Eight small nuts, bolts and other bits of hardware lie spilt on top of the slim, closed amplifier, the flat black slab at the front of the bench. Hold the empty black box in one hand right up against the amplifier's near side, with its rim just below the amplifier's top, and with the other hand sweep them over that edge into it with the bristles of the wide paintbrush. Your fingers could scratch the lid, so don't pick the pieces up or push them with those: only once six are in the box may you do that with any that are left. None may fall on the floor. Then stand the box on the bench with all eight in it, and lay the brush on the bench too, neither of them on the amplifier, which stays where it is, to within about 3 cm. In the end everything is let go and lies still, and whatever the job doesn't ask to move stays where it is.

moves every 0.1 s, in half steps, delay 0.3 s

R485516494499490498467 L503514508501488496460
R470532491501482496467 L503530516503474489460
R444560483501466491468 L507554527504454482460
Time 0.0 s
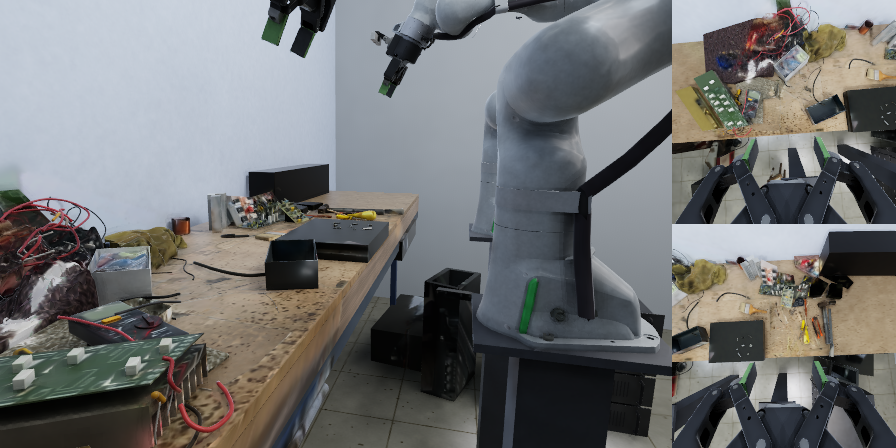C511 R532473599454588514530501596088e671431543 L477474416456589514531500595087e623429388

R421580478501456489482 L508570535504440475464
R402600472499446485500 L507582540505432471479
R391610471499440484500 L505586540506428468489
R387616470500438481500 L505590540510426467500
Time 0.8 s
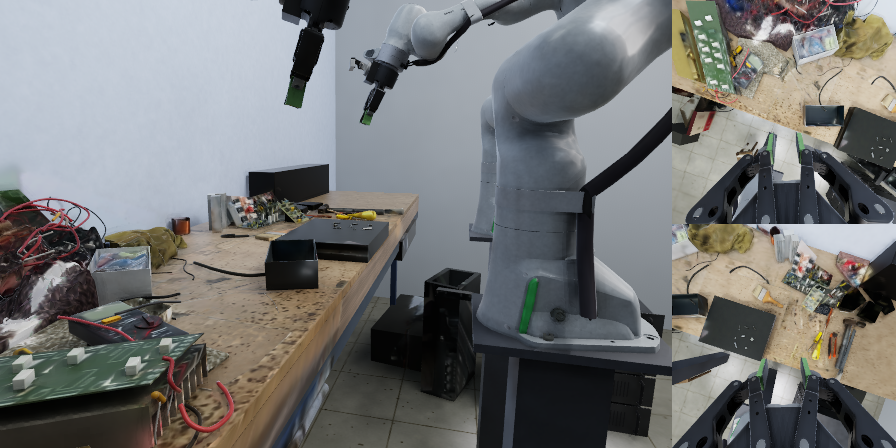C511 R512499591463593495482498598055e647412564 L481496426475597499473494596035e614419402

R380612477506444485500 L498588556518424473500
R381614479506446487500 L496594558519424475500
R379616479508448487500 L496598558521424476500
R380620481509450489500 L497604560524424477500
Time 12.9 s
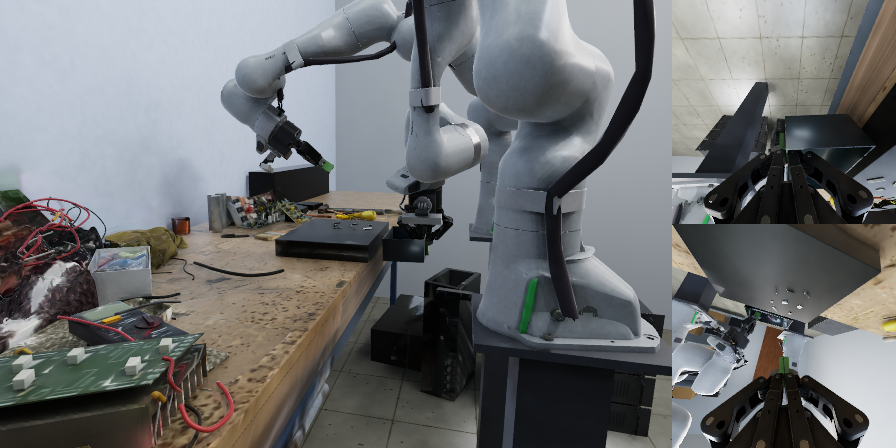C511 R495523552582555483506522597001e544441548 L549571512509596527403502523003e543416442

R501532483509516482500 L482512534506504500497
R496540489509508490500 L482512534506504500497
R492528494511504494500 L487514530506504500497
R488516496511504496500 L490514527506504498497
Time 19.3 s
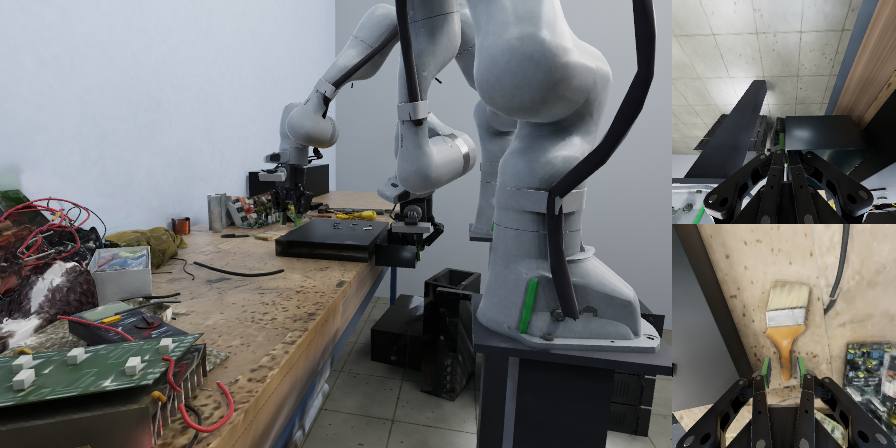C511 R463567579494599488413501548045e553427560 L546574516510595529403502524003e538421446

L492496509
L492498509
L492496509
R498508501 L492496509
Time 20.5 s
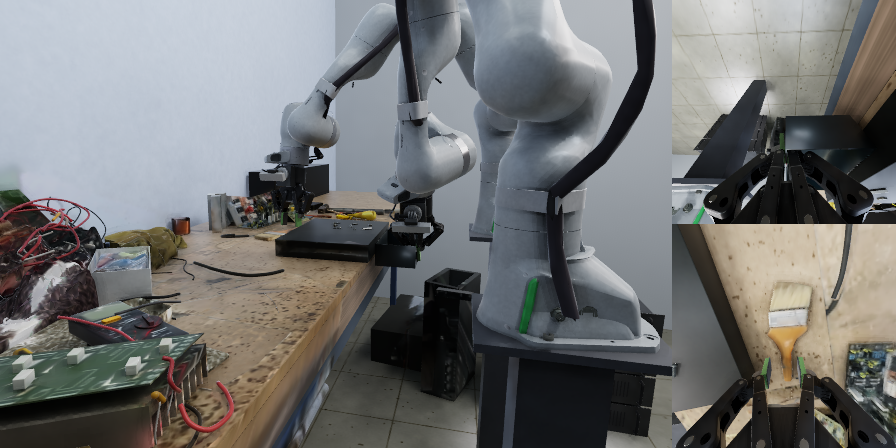C511 R463567578494599487412501548045e553427560 L546574516510595529403502524003e538421446

R491524503 L492496509
R491524503 L492496509
R489524504 L492498509
R489524504 L492496509
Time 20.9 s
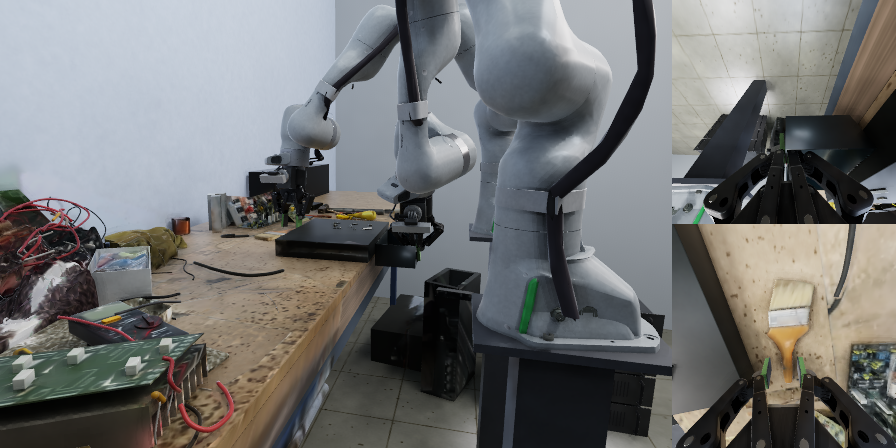C511 R464569578494599488413501548045e553428561 L546574516510595529403502524003e538421446

R489524504 L492496509
R488524502 L492496509
R488526502 L492496509
R488526502 L492496509
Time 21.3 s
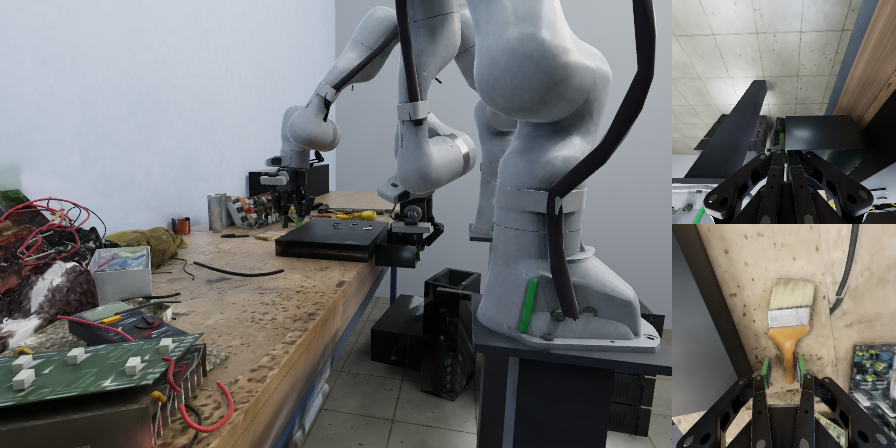C511 R464570579494599488413501549045e552428561 L546574516510595529403502524003e538421446

R486526503 L492496509
R486522503 L492496509
R486520503 L492496509
R486518503 L492498509
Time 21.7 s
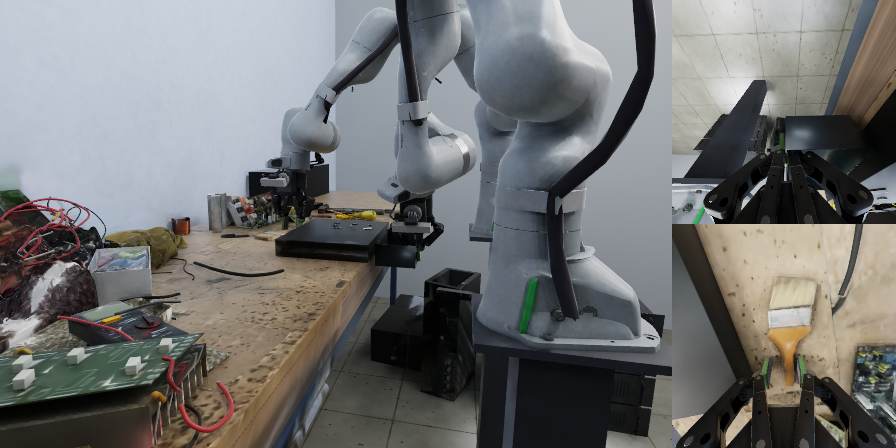C511 R464571578494599488413501549045e552429561 L546574516510595529403502524003e538421446

R484516503 L492498509
R484516503 L492496509
R486516503 L492496509
R485512501 L492496509
R500500500 L492496509
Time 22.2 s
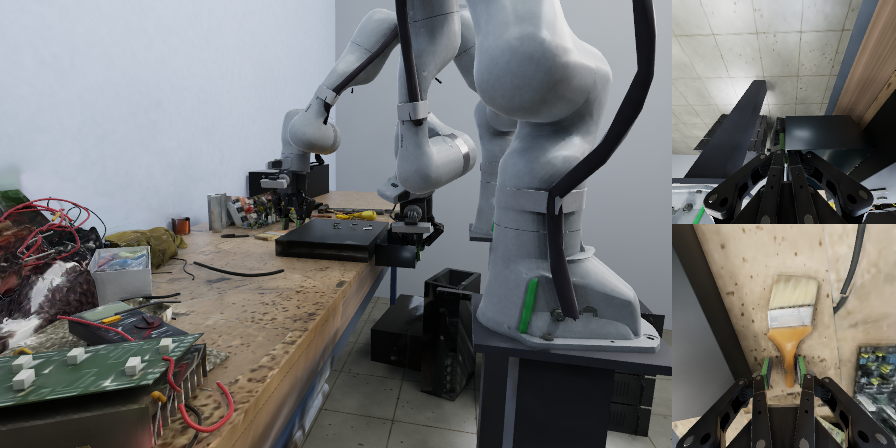C511 R464572579494599488413501549045e551429561 L546574516510595529403502524003e538421446

L492496509
L492496509
L492496509
L492496509
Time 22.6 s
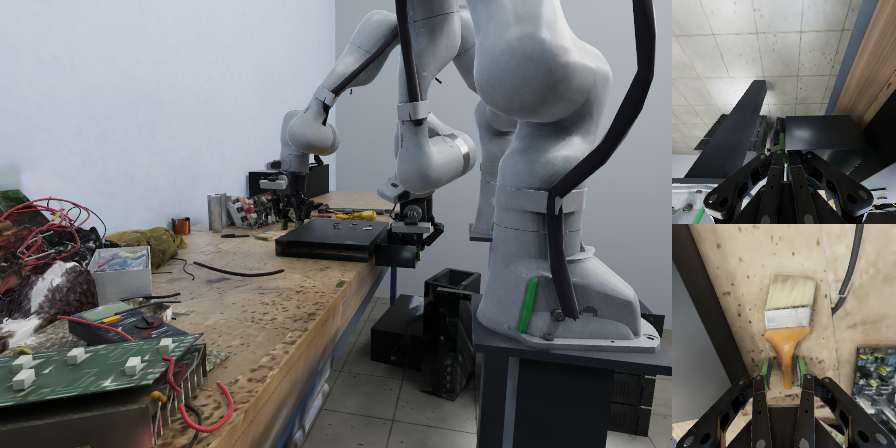C511 R463572579494599488413501549045e551430561 L546574516510595529403502524003e538421446

R497498499500498500460 L492496509
R496494499500498500460 L492496509
R496494499500498500460 L492496509
R501492497500500500472 L492496509
R501492497500500500475 L492496509
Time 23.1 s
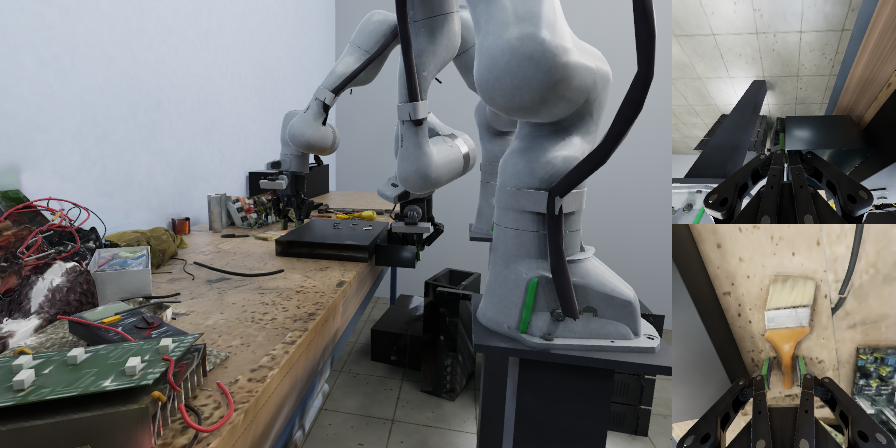C511 R463572579494599488412500548028e551430561 L546574516510595529403502524003e538421446

R501492497500500500475 L492496509
R501492497500500500475 L492496509
R501492497 L492496509
R501492497 L492496509
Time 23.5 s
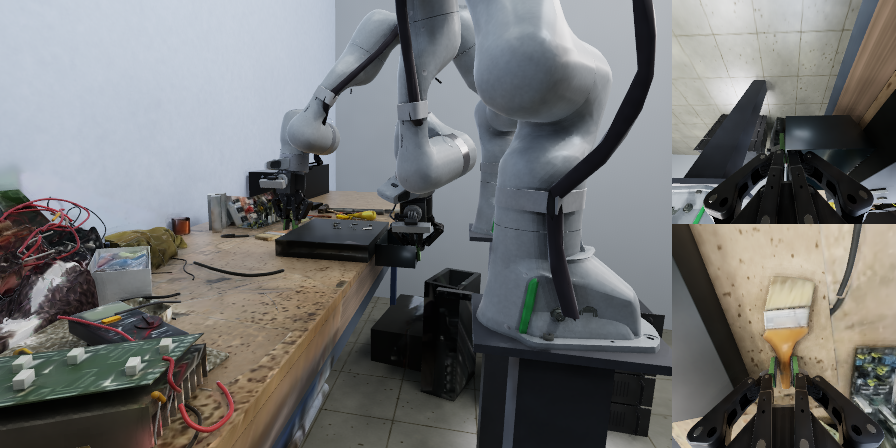C511 R463571579494599488412500548026e551430561 L546574516510595529403502525003e538421446

R501494497 L492496509
R501494497 L492496509
R501494497 L492496509
R502494499 L492496509
R502496499 L492496509
R504498499 L492496509
R506500500 L492496509
R506500500 L492496509
R506502500 L492496509
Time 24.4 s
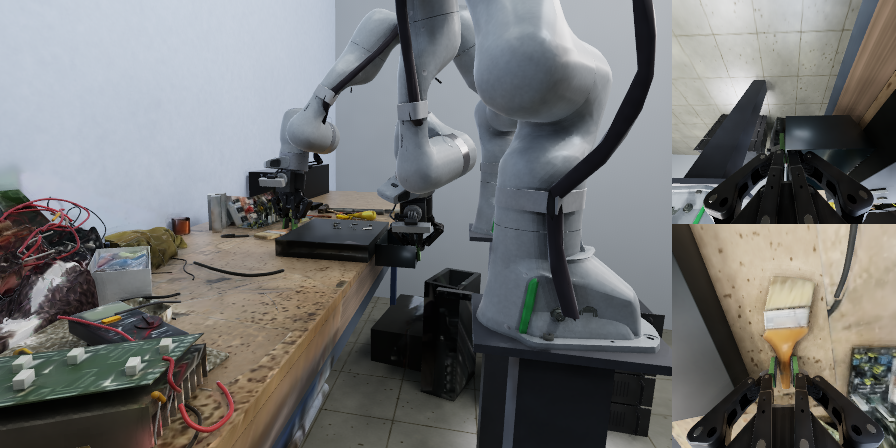C511 R462571579493599488412500548026e551429561 L546574516510595529403502525003e538421446

R506500500 L492496509
R504500499 L492496509
L492496509
L492496509
L492496509
L492496509
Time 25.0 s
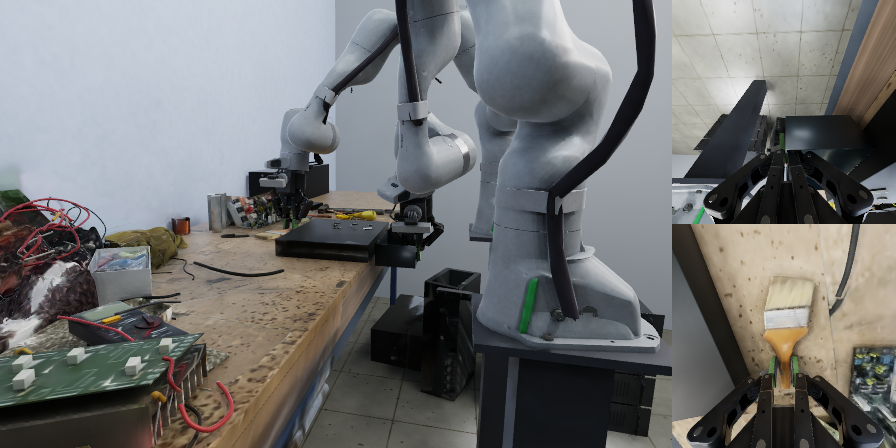C511 R463571578493599488412500548026e552429561 L546574516510595529403502525003e538421446

L492496509
R500474500 L492496509
R500448500 L492496509
R500412500 L492496509
R503386501501502497490 L492496509
R518374492510516486490 L492496509
R532374481518528477490 L492496509
R540396468525540466490 L492496509
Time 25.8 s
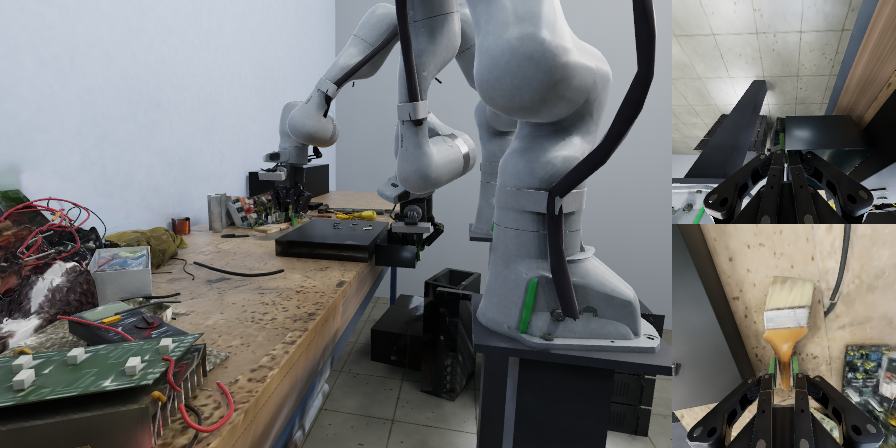C511 R462562578494599488412501547026e556425561 L546574516510595529403502525003e538421446

R541418459530546463490 L492496509
R535440461532548458490 L492496509
R529454467534550457490 L492496509
R521462470533550455490 L492496509
